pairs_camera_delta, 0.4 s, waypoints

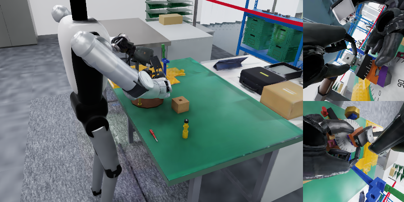R -8 -150 1439, -76 -3 65, 60 -41 69, 40, tips 74 130 70, 41 141 146, 26 99 68, 2 107 72, -20 113 68. L -19 -206 1433, 37 35 86, -82 -32 48, 29, tips 50 -125 89, 6 -131 147, -8 -97 68, -29 -99 69, -49 -97 67. Camera 768, 0 -86 -51

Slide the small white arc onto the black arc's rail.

R: position x=+0 y=+0 z=+0 rotation rx=-0.1 ry=+0.0 rz=+0.0 grip=-40 thumb thumb_x=+0 thumb_y=+0 thumb_z=+0 middle middle_x=+0 middle_y=+0 middle_z=+0 ring ring_x=+0 ring_y=+0 ring_z=+0 | L: position x=+0 y=+1 z=-1 rotation rx=-2.1 ry=-0.8 rz=+1.3 grip=-29 thumb thumb_x=+0 thumb_y=+0 thumb_z=+0 index index_x=+0 index_y=+0 index_z=+0 little little_x=+0 little_y=+0 little_z=+0
